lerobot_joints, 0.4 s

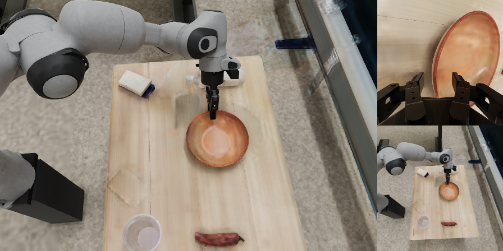R joints 25 57 0 -69 -32 105 -7, 670 176 51, -3 -58 -81, 2 -81 58, 45. Camera 558 -309 931, 3 45 -89, 100 -8 -1
{"j1.pos": 24.8, "j2.pos": 57.3, "j3.pos": -0.4, "j4.pos": -68.5, "j5.pos": -31.9, "j6.pos": 105.3, "j7.pos": -6.9, "grip.pos": 52}

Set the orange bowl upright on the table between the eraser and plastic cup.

{"j1.pos": 24.7, "j2.pos": 57.4, "j3.pos": -0.9, "j4.pos": -70.1, "j5.pos": -32.5, "j6.pos": 108.5, "j7.pos": -5.3, "grip.pos": 5}
